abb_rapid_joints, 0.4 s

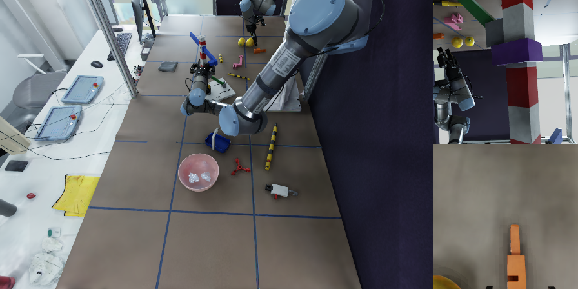R joints 24 -123 123 -59 125 240, 126 -544 85, -35 -5 -93, -14 99 0, 59. L joints -40 -137 -52 -225 -118 -209, 481 21 285, -5 -100 0, 100 -5 2, 57. Camera 360 1117 1016, 3 -58 -82, -100 -4 -2
T_ROB_R: MoveAbsJ [23.9,-122.7,122.7,-58.5,125.0,240.2], vmax, fine, tool0;
T_ROB_R: g_MoveTo 59.4;
T_ROB_L: MoveAbsJ [-40.4,-137.0,-52.4,-224.9,-118.5,-209.0], vmax, fine, tool0;
T_ROB_L: g_MoveTo 57.1;

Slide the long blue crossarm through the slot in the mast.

T_ROB_R: g_MoveTo 59.7;
T_ROB_L: MoveAbsJ [-39.7,-137.9,-52.1,-224.0,-117.8,-209.4], vmax, fine, tool0;
T_ROB_L: g_MoveTo 57.3;
